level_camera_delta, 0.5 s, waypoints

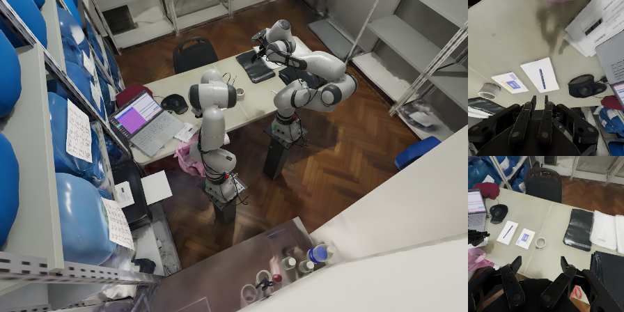R 151 1051 1328, -33 88 33, 71 1 70, 89. L -223 1295 1155, -10 77 63, -99 0 -16, 24. Camera 1440, 0 87 49, 100 0 0

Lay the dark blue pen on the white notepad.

L501502499499500500501
